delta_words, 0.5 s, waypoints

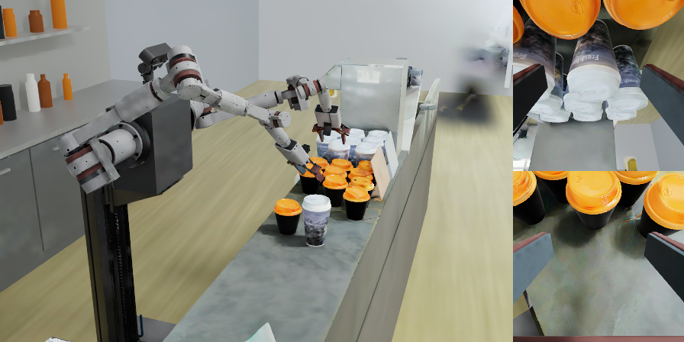R 191 700 1863, 52 75 42, 62 0 -78, 77. L 293 664 2148, 23 81 54, -92 1 38, 76. Camera 837, 0 34 94, 100 0 0

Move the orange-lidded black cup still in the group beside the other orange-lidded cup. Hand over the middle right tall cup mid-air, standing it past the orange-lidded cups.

R right 13 down 5 away 28 cw 1 open 1 L right 0 open 2
